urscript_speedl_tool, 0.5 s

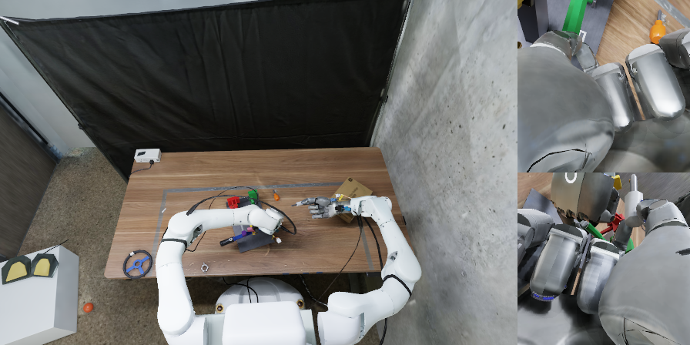R 170 1151 618, -94 -30 -16, 32 -94 -12, 12, tips -37 -153 228, -37 -174 230, -13 -144 130, 6 -146 130, 25 -150 123. L -8 1283 614, -59 51 63, 78 56 28, 0, tips -29 158 229, -31 163 228, -12 143 138, 9 144 134, 28 149 125. Camera 1391, -1 83 56, 100 2 0

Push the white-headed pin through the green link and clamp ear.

speedl(in_tool([0.000, 0.000, 0.000, 0.00, 0.00, 0.00]), a=5) # right
rq_move(255) # right
set_thumb([0.000, 0.000, 0.000]) # right
set_index([0.000, 0.000, 0.000]) # right
set_middle([0.000, 0.000, 0.000]) # right
set_ring([0.000, 0.000, 0.000]) # right
set_little([0.000, 0.000, 0.000]) # right
speedl(in_tool([0.000, -0.001, 0.001, 0.00, 0.00, 0.00]), a=5) # left
rq_move(164) # left
set_thumb([-0.015, -0.029, 0.013]) # left
set_index([-0.010, 0.035, 0.013]) # left
set_middle([0.000, 0.000, 0.000]) # left
set_ring([0.000, 0.000, 0.000]) # left
set_little([0.000, 0.000, 0.000]) # left
